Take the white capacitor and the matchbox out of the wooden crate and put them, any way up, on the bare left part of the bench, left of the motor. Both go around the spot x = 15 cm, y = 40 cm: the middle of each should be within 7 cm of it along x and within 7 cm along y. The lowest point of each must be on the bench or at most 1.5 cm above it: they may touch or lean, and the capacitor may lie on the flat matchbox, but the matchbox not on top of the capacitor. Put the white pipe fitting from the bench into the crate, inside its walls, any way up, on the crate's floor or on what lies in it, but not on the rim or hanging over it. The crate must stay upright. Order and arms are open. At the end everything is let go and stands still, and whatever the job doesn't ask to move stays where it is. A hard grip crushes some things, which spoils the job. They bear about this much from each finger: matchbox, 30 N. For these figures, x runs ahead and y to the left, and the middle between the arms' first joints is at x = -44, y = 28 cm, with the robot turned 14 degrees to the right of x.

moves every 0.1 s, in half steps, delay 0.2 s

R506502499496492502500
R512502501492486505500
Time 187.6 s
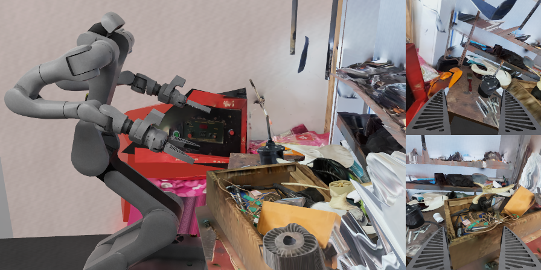C520 R497653629592537486486497401119e338613667 L510652752593534487499466406119e347612760

R523502506487478505494
R529502507483470506494
R531502507483468508491
R533504507483468508495
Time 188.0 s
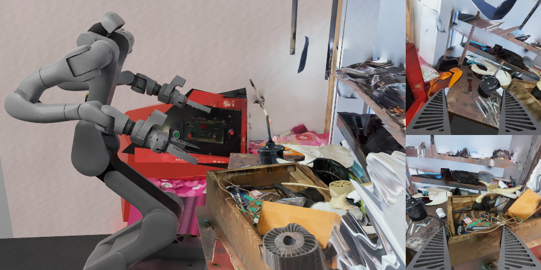C520 R499655629591540495500488401113e341621657 L510652752593534487499466406119e347612760

R535504508483468508492
R533504507481468508495
R533502507481468508492e554526384
R533504507481468508495
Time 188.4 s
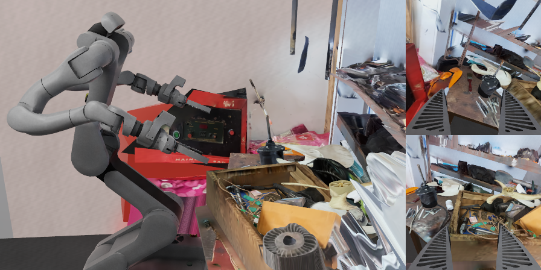C520 R504657630589546508520478404104e348630641 L510652752593534487499466406119e347612760

R533506509481468508492
R535506506481468508495
R533506505479468510493
R532506503477470511500
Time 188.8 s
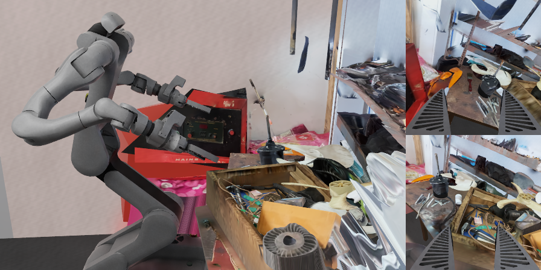C520 R510659631581554522544468416093e361632617 L510652752593534487499466406119e347612760

R530504503475474511493
R528504503475474511500
R526504503473474511494
R528504501471476511500
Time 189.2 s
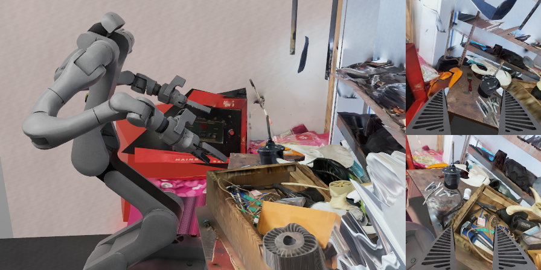C520 R514661632573563528560461430086e374629601 L510652752593534487499466406119e347612760

R528504501471476511494
R530502499471476511500
R530502501473476511494
R532500499473476511500
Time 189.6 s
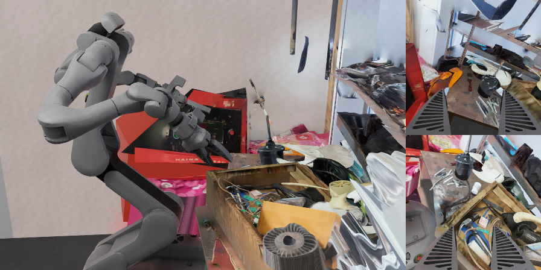C520 R518664634560575526576456452077e392617586 L510652752593534487499466406119e347612760

R534496498473474511494
R536490496471474509500e597414467
R545482491470476505493e597470490
R558468494470474501500e604516509
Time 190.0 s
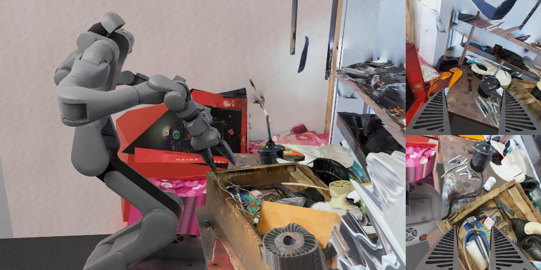C520 R519670636548585524587460471071e407606579 L510652752593534487499466406119e347612760

R566462501468472503494e615532522
R569462509468470503500e624528529
R572460512468470503494e622510531
R570462517472470503500e615466522
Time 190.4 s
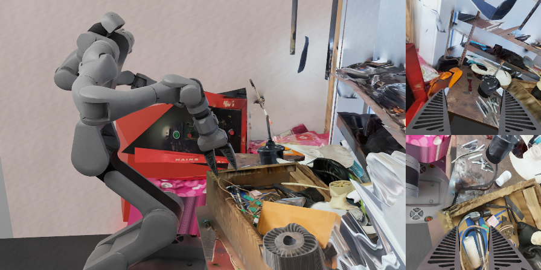C520 R522674634535593513594465495062e425605580 L510652752593534487499466406119e347612760

R566464515476474503494
R567460505476476501500
R565464505474474501494
R561466508474474503500
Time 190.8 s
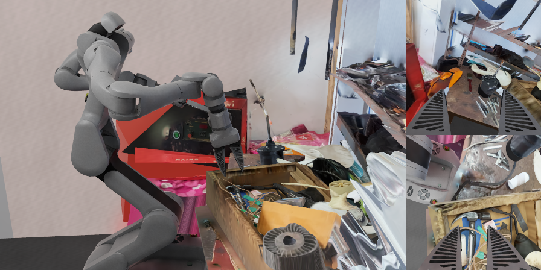C520 R528676636525597501595475519055e444599584 L510652752593534487499466406119e347612760

R556472512476474505494
R552474515478478504500
R534486512484484504500e554448532
R528488513488486501500
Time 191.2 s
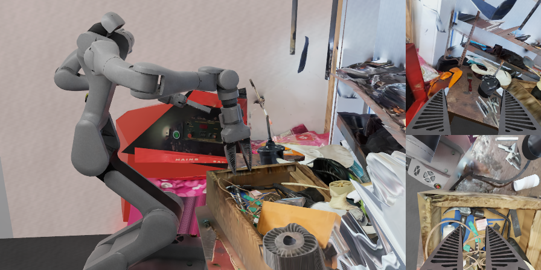C520 R535675636520597490592484536049e457588589 L510652752593534487499466406119e347612760

R525490509488488503500
R517498506488490505500
R515498508490490503500
R511498507492490503500e522466522
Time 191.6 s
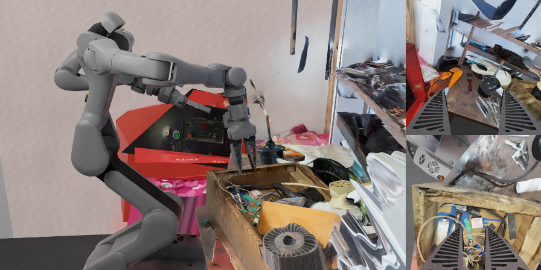C520 R539674637518597483589491545048e466582595 L510652752593534487499466406119e347612760

R511500505492492505494e523462524
R521490508492492501494
R515494508494492501500
R504498504
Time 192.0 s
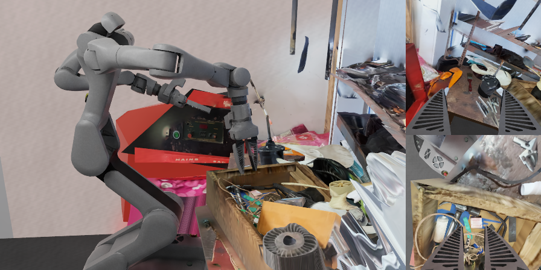C520 R541675637516596478586497550043e470577599 L510652752593534487499466406119e347612760

R502498500e504480504
Re502480504
R508490503
R504494502
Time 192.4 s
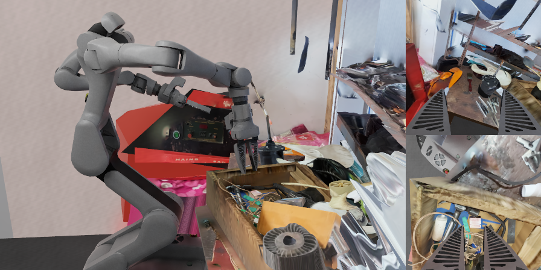C520 R541676638516596477585499553042e472575601 L510652752593534487499466406119e347612760

hold
hold
hold
hold
hold
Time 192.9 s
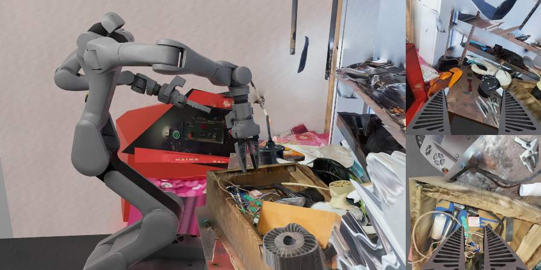C520 R542675638516596477585498553042e472574601 L510652752593534487499466406119e347612760

hold
hold
R504516496
R505530491
R506556483
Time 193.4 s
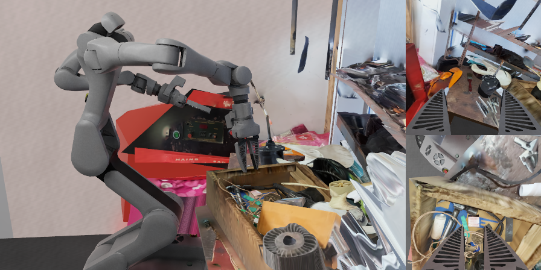C520 R542675638517596477585498553042e472574602 L510652752593534487499466406119e347612760

R510572479498498500500e505510508
R506574479e507506511
R513556489
R511542491
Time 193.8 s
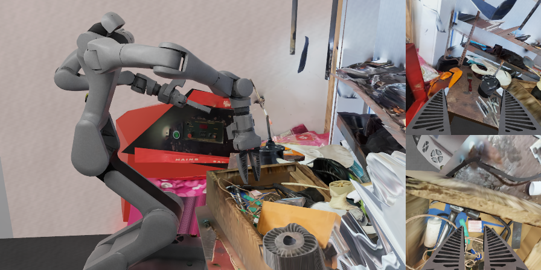C520 R544688634517596476585498553042e473577603 L510652752593534487499466406119e347612760

R499538492
R499524494
R500514496e504488504
R500508498e505482506
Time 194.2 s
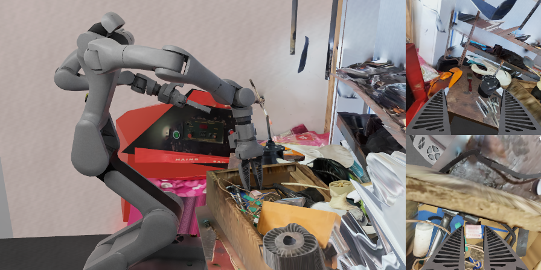C520 R545694633517596476585498553042e474579604 L510652752593534487499466406119e347612760

R506496501
R504498502500498498495
R502500500500500500495
R502500498500500500494
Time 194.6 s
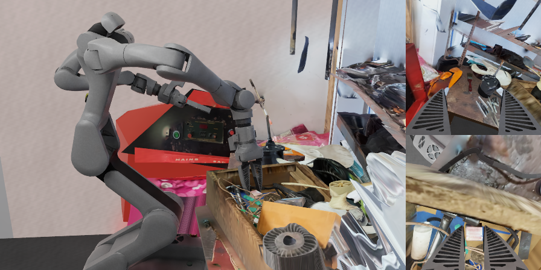C520 R545695632517596476585498553041e474578605 L510652752593534487499466406119e347612760

R500500498500500500494
R498500502502500500494
R500500500500500500494
R502500500500500500494
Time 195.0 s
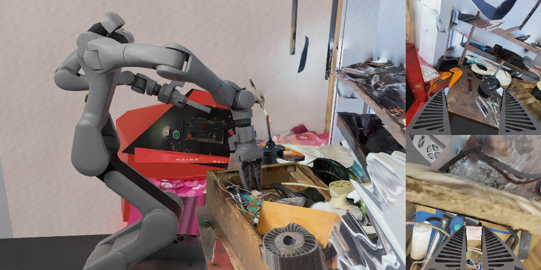C520 R545695632517596476585498553032e474578605 L510652752593534487499466406119e347612760

R502500500500500500494
R500500500500500500495
R500500500500500500495
R500500500500500500507
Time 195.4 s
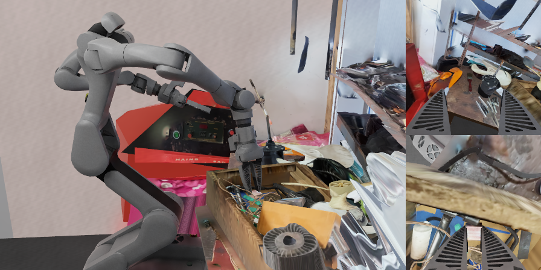C520 R545695632517596476585498553029e474578605 L510652752593534487499466406119e347612760

hold
hold
hold
R502484504
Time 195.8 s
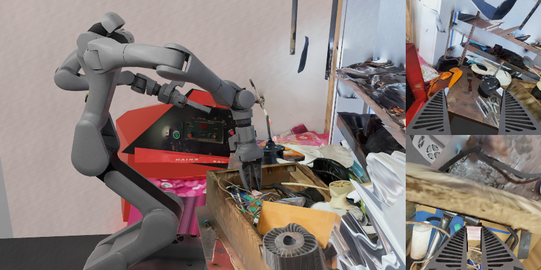C520 R545695632517596476585498553029e474577605 L510652752593534487499466406119e347612760

R505466508
R520434516504504500500
R533410523506508499500
R531402541510518497500
R517408563516526498500e515448527
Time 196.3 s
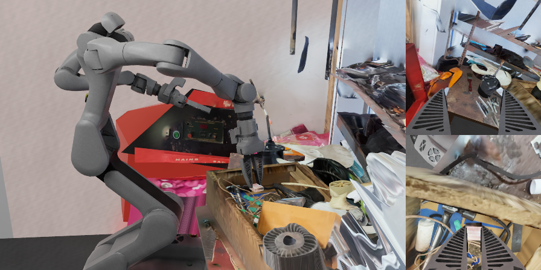C520 R547687635516596478586498552029e475574606 L510652752593534487499466406119e347612760

R504432590520536498500e520460538
R506444610519538494500
R495478625522540496500
R486504630522542500500
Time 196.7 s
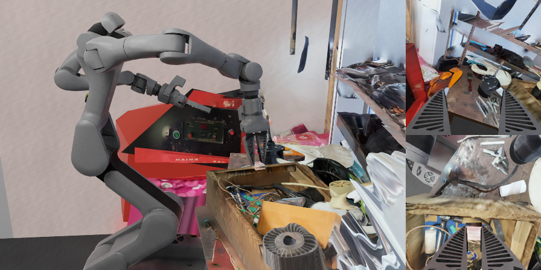C520 R550669654514598488595490529029e479568613 L510652752593534487499466406119e347612760

R480530629522542502500
R480544629522542500500
R477558625522542502500
R475568623522540502500
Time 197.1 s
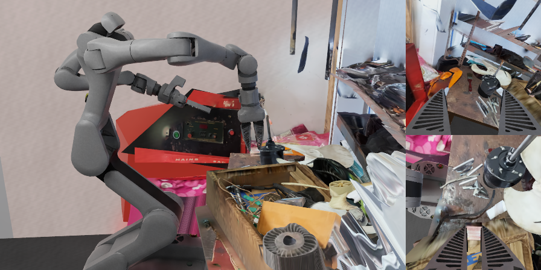C520 R550669678514599500599486502029e483573622 L510652752593534487499466406119e347612760

R474568611518536502500
R470568600517532504500
R472558579513524505500
R473550563511520505500
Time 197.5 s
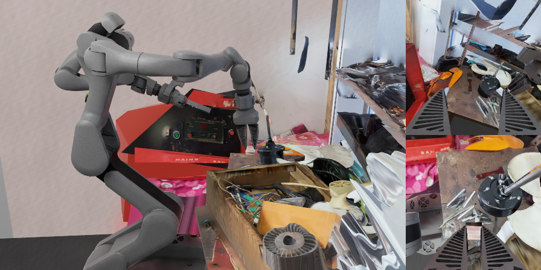C520 R549678703518598512595485473029e485589635 L510652752593534487499466406119e347612760

R479540563511518505500e492530541
R485536564510518503500
R490534575512520501500
R482542580512522501500
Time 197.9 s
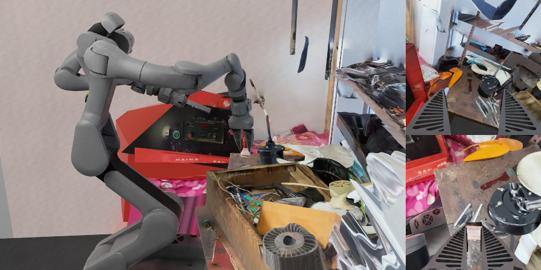C520 R547686719520596518589490457029e482601647 L510652752593534487499466406119e347612760

R480554591514526502500
R479566601516528502500
R473574587513520505500
R474570573511512505500e476522541
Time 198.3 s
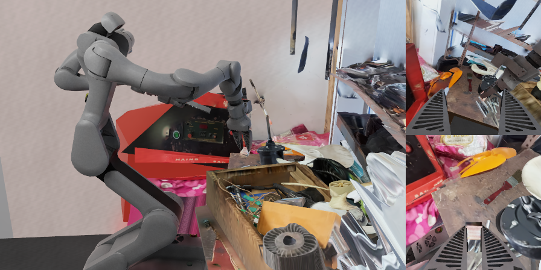C520 R548691733525594523581493442029e479608657 L510652752593534487499466406119e347612760

R490548539504506502500e494504515
R504530516
R509510505500502498514
R504502504500500498514
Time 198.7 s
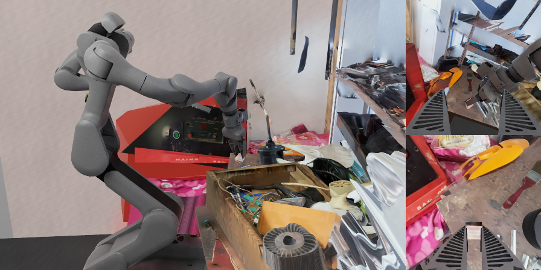C520 R544704745524593526576498435029e474614665 L510652752593534487499466406119e347612760

R502500500500500498510
hold
hold
hold
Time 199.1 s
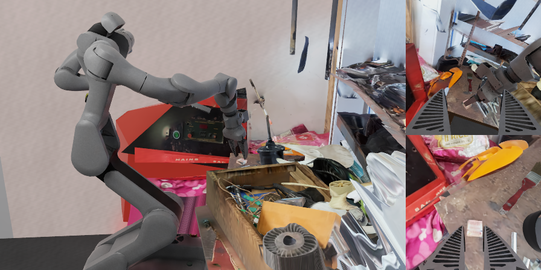C520 R545704745525593526576498435041e474614665 L510652752593534487499466406119e347612760

hold
hold
hold
hold
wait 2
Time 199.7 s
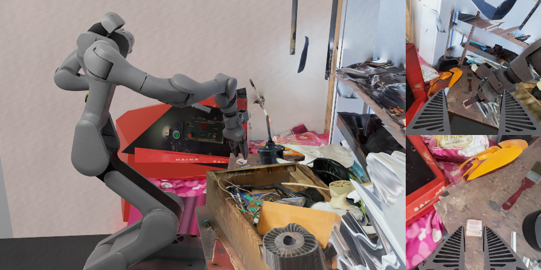C520 R545704745525593526576497435041e474614664 L510652752593534487499466406119e347612760

R498484498
R495470494
R494462479
R494458462498502500500
R497466436498506496500e511508432
R497476420497508492500e503520415
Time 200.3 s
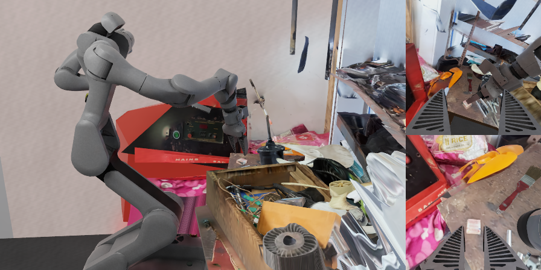C520 R545698743526593526575497434041e474614661 L510652752593534487499466406119e347612760

R513480398495514488505
R511486392495516488505
R516494384495516488508
R531494376495518487507e486506403
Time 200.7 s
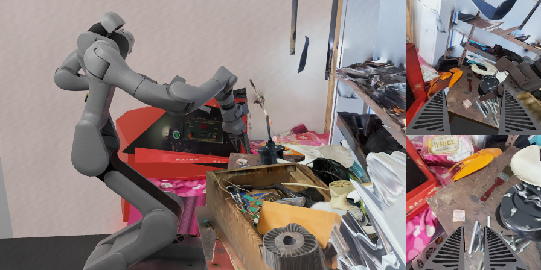C520 R547691728534591522570491429044e474617647 L510652752593534487499466406119e347612760

R551490376493518487509e496484408
R577478377494518485506
R582474387495516487506
R579478393497514490500
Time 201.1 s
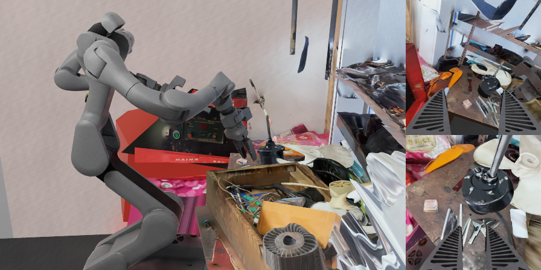C520 R554690705544589514560483422052e471619631 L510652752593534487499466406119e347612760

R569480412497510492500e509462455
R560482425497508492500e510460459
R547478449499506494500
R532482464500504496500
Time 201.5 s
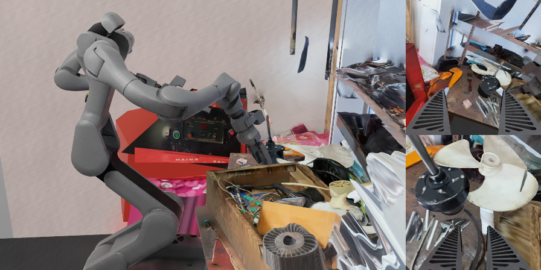C520 R568687685550586508552478418056e472615622 L510652752593534487499466406119e347612760

R514492482
R509496491
R506498497
R504498498
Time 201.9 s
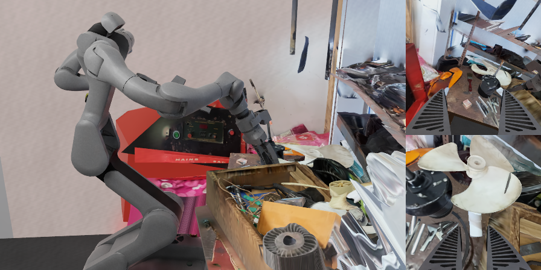C520 R572685681552585508550477417056e472612619 L510652752593534487499466406119e347612760

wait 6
R510518501
R521534504
R533556509498502502500
R543570511
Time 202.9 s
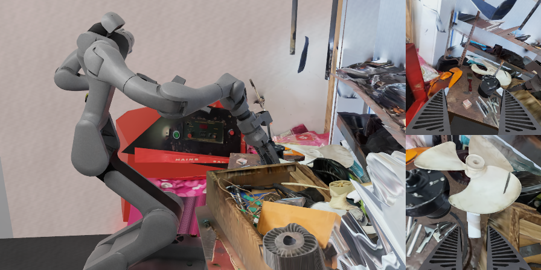C520 R574688680552585507550476417056e473612622 L510652752593534487499466406119e347612760

R544570515
R542564514
R532546513
R521532512
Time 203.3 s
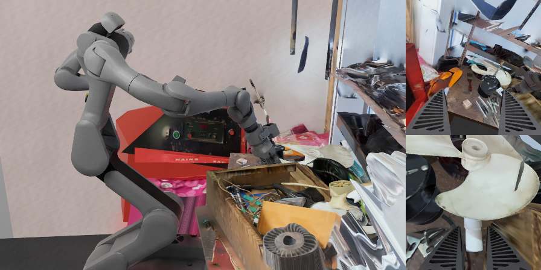C520 R581701681551586506550476417056e475613628 L510652752593534487499466406119e347612760

R511516509
R505508506
R502504504
R502502504
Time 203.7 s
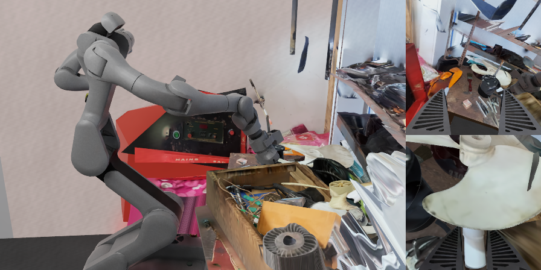C520 R585707682551586506550476417056e475614634 L510652752593534487499466406119e347612760

R500500504500500500495
R500500502500500500495
R500500502500500500492
R500500502500500500492
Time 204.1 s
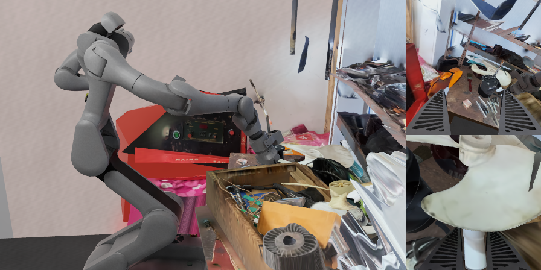C520 R586707682551586506550476416053e476614635 L510652752593534487499466406119e347612760

R500500502500500500492
R500500500500500500492
R500500500500500500495
R500500500500500500495
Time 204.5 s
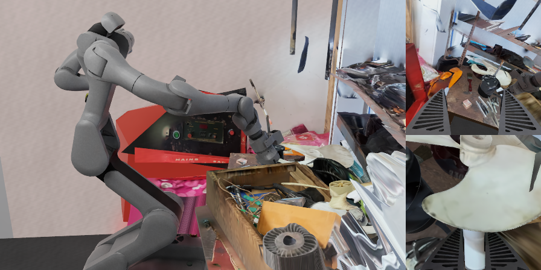C520 R586707682551586506550476417046e476614635 L510652752593534487499466406119e347612760

R500500500500500500506
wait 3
R488488497
R477476496
R448466487
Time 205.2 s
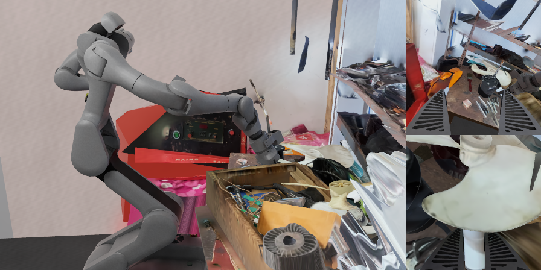C520 R586707683552586506550476417046e475614634 L510652752593534487499466406119e347612760

R424464482
R409446480
R408430482500498504500
R425406480502494504500
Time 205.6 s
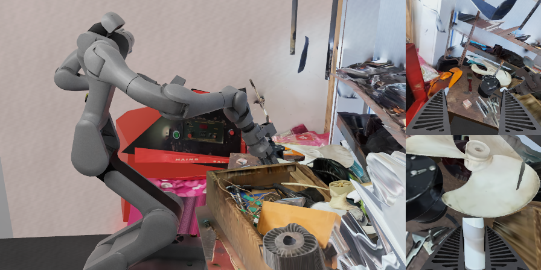C520 R576697682552585506549476416046e472614624 L510652752593534487499466406119e347612760

R443390478502492504500
R467396459502492502500
R484408443502492502500e495430434
R492442426502492504500e484434429
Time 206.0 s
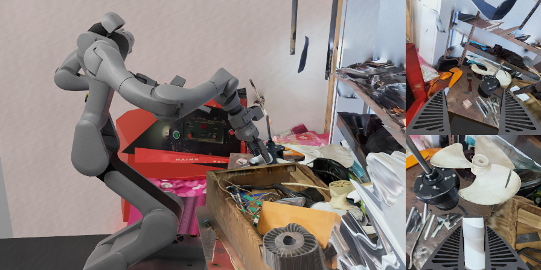C520 R562675678550586511554480418046e469609611 L510652752593534487499466406119e347612760

R507454415502494502500
R505478413500496502500
R501488419502496502500
R502496423502496502500e462462448
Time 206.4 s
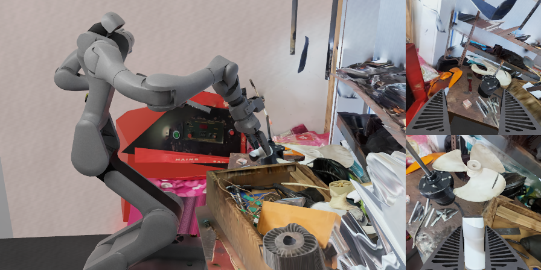C520 R561667664547587516559483421046e465599600 L510652752593534487499466406119e347612760

R502502421502496502500e462460450
R510496425504496498500
R506512425504496500500
R494544446504496502500
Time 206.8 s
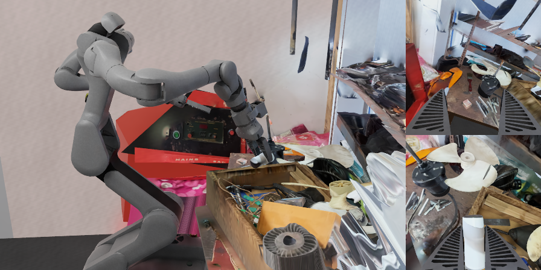C520 R560668652544588519562485423046e460595592 L510652752593534487499466406119e347612760

R492560463504496502500
R486580481
R487586487
R487568495
